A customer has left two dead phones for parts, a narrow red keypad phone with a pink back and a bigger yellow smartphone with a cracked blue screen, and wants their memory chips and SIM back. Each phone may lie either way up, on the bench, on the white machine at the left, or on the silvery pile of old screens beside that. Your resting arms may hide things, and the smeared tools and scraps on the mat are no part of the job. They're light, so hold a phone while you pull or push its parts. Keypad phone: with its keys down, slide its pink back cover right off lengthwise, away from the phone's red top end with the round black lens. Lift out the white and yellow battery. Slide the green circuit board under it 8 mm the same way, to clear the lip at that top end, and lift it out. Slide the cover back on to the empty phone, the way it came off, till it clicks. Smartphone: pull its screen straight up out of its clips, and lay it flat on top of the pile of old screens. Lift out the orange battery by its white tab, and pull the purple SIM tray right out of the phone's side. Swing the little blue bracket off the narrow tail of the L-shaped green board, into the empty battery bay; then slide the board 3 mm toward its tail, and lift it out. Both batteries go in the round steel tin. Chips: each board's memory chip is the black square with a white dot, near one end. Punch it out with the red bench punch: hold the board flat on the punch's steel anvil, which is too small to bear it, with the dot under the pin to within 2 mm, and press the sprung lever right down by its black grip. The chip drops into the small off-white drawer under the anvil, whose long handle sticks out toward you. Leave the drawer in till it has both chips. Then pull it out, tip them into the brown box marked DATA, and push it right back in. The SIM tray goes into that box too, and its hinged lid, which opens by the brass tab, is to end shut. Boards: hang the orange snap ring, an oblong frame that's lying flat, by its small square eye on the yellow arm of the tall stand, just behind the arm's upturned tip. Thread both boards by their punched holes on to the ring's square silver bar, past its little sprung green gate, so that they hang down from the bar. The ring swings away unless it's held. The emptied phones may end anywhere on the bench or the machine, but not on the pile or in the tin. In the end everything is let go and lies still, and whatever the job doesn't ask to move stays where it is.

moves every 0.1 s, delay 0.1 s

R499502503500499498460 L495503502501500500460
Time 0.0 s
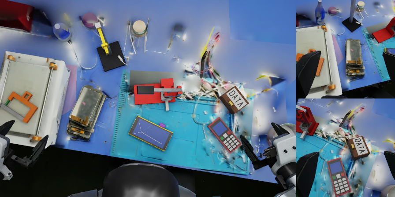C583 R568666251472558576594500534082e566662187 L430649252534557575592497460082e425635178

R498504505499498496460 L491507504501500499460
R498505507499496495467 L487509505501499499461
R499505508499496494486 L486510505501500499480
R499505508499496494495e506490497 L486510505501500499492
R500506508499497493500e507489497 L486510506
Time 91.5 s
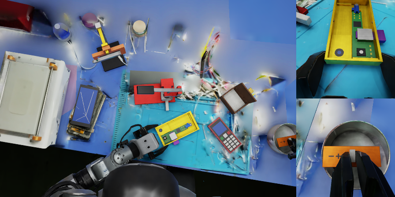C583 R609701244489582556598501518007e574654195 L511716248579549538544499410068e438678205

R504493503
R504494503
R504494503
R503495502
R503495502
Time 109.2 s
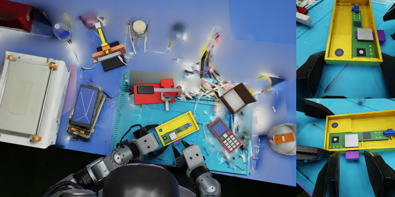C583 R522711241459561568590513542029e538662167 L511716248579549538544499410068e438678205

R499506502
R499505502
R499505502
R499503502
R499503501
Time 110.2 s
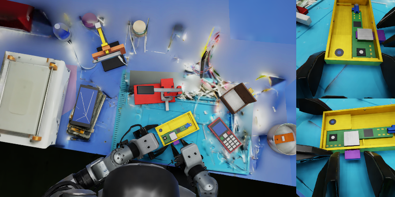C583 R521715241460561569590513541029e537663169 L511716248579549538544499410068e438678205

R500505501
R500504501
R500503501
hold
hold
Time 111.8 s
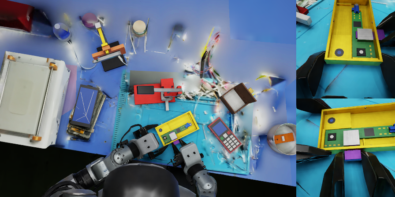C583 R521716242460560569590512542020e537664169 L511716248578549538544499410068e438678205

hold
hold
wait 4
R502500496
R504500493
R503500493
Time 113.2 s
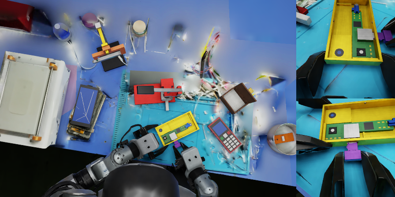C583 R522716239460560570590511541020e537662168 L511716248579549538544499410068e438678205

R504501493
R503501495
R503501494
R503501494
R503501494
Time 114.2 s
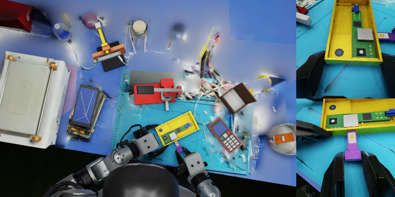C583 R524716235460560570590511542020e538660166 L511716248579549538544499410068e438678205

R504501494
R504501494
R504501495
R503501496
R502501497
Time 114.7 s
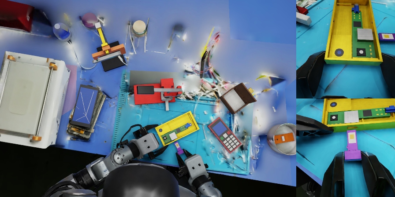C583 R525716234460559570590512542020e538659165 L511716248579549538544499410068e438678205

R502501497
R502501498
R502501498
R502501498
R502501498
R502501498
R502501498
R502501498
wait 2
R501490499
R502479500
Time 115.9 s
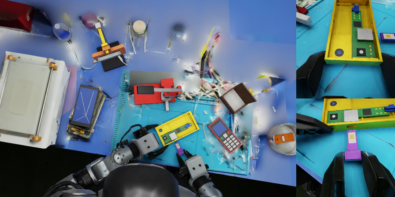C583 R525716233460561569590512541020e538658165 L511716248579549538544499410068e438678205

R505478506500501499490
R506480517503501500490
R509488518502502499490
R510489518502502499490
R510489517502503499490
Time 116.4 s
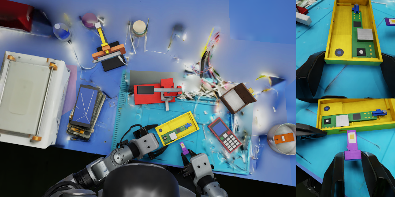C583 R529711235464564568592512538020e539657164 L511716248579549538544499410068e438678205

R510489517503503500490
R508490515503502500490
R508490516503501500490
R509490516502501499490
R510490518502502499490
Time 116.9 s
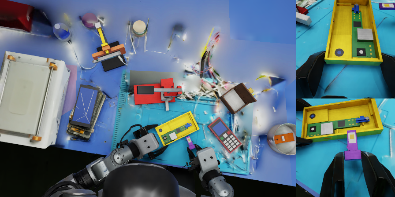C583 R534710239467565568593511534020e541660166 L511716248579549538544499410068e438678205

R511491517502503499490
R511491517502503499490
R511491517502502498490
R511490517503502498490
R511490517503502499490
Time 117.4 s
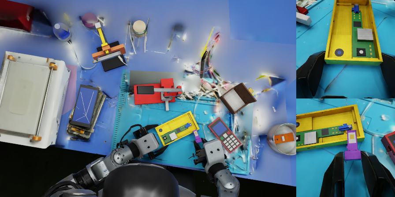C583 R539708244472567568595509530020e544664170 L511716248579549538544499410068e438678205

R511490517503502499490
R511490518502502499490
R512490517502502498490
R512490517502502498490
R512491517502502498490
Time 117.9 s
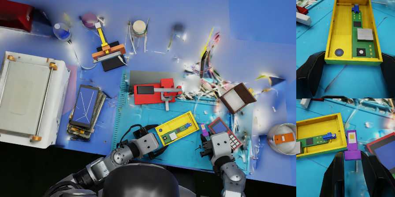C583 R545707249476569569596508525020e547667175 L511716248579549538544499410068e438678205

R511491517502502499490
R511491517502502499490
R512491516502503498490
R513492516502503498490
R513491517502503498490
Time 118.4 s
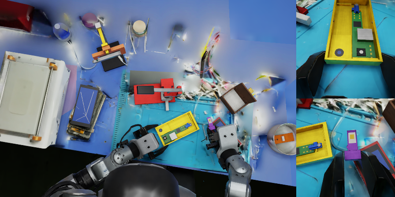C583 R550706254480570568597507521020e550670181 L511716248579549538544499410068e438678205

R514491517502503498490
R513491517502503498490
R513492516502503498490
R513492517502502498490
R514491517502502498490
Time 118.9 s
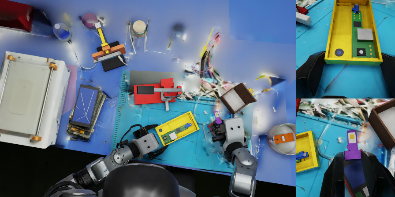C583 R555705259484572568598506517020e553672187 L511716248579549538544499410068e438678205

R514491518502503498490
R513491518502503498490
R513491518502503498490
R514491517502503498490
R513491516503503498490
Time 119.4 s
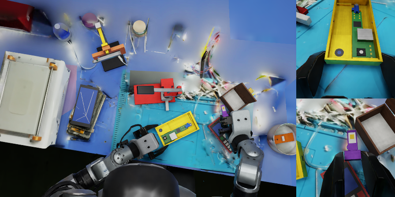C583 R560704264488573567599504513020e556673193 L511716248579549538544499410068e438678205

R510491513503502498490
R509490514503501498490
R509490515503501498490
R509490515504501498490
R508490514504502498490
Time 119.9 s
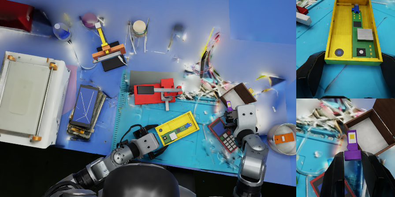C583 R564703266491575566599503510020e558673197 L511716248579549538544499410068e438678205

R508490514504501498490
R508490514504501498490
R508490513503501498490
R507489513504501498490
R507489512504501498490
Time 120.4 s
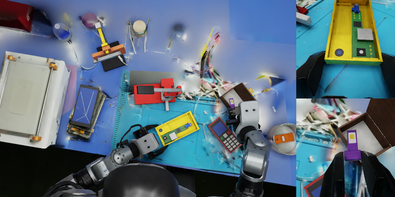C583 R566703269492575565600503508020e559672199 L511716248579549538544499410068e438678205

R507490512504501498490
R506489512504501498490
R506489512504501498490
R506490512504501498490
R507490512505501498490
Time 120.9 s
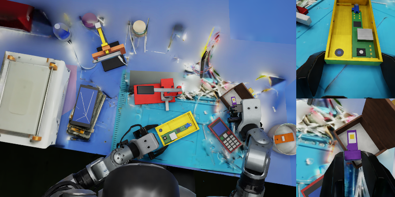C583 R567703270493576565600503507020e560672201 L511716248579549538544499410068e438678205

R506489512505500498490
R506488513505500497490
R506488514505500497490
R506489513504501498490
R507490512504501498490
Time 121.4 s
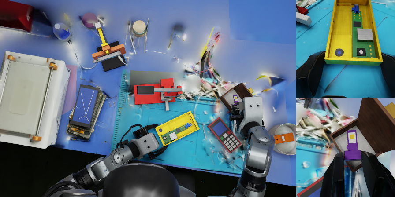C583 R569702271494576565600502506020e561672203 L511716248579549538544499410068e438678205

R506490511504501498490
R504490510504500498490
R504489510505500497490e505497503
R503489510505500497490
R500489510505499499490
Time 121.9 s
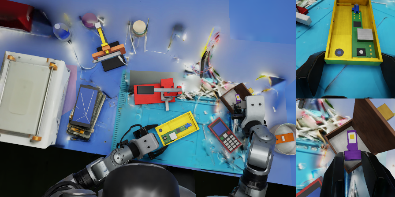C583 R571702271497576564600501504020e562671203 L511716248579549538544499410068e438678205

R499490510505499499490
R501490510505499499490
R501490510505499499490
R501490509505499499490
R501489509505499499490
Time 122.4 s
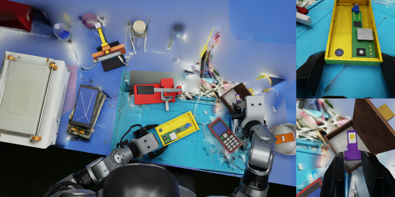C583 R570702272496576565600501505020e562671203 L511716248579549538544499410068e438678205

R501489509505499499490
R501489510505499498490
R501489510505499498490
R501489510505499498490
R501489510505499499490
R501489510505499499490
R501491508504500499490
R502492507504500499490
R502492507503500499490
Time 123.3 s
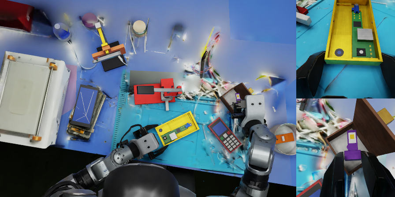C583 R570702272496575565600501505020e562671203 L511716248579549538544499410068e438678205

R501492506503500499490
R501493506503500499490
R501493506503500499490
R501493506504500499490
R501493506504500499490
R501493506504500499490
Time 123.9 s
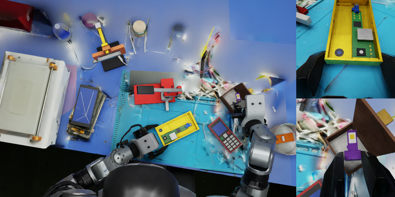C583 R570702272496576565600501505020e562671204 L511716248579549538544499410068e438678205

R501492506503500499490
R501493506503500499490
R501494505
R501495504
R501495504
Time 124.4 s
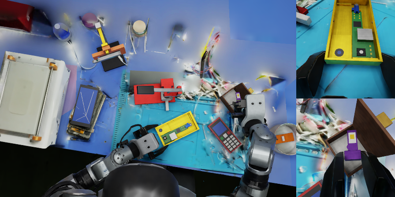C583 R570701273496575566600500505019e562671204 L511716248579549538544499410068e438678205

R501495504
R501495504
R501495504
R501495504
R501496503
R501497502
R500498502
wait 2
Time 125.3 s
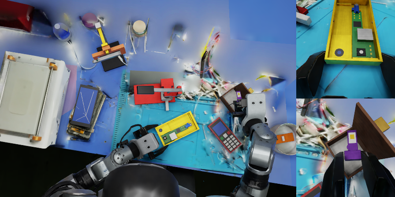C583 R570700274497574567600500505019e562671204 L511716248579549538544499410068e438678205

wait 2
R501503500
R501506500
R501509500
R501510499
R501510499
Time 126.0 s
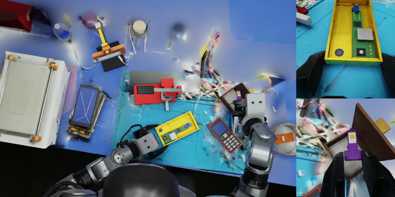C583 R570701274497573568600500505019e562671204 L511716248579549538544499410068e438678205

R501509499
R501508498
R501507498
R501507498
R500507499
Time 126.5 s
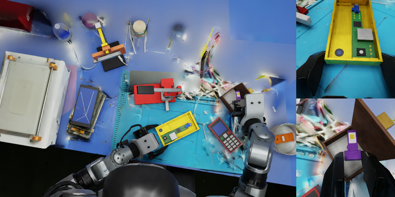C583 R571703274497573568600499505019e561672203 L511716248579549538544499410068e438678205

R500508499
R500508499
R501508499
R501507498
R501508498
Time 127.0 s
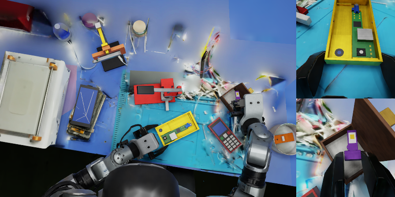C583 R571705274497573568600499505019e561672203 L511716248579549538544499410068e438678205

R500508498
R500508498
R500506498
R500504498
R500503498
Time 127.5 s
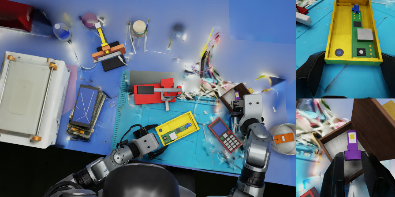C583 R571707274497573568600499505019e560672203 L511716248579549538544499410068e438678205

R500503498499500500514
R500503498499500500509
R500503498499500500506
R500503498
R500503498
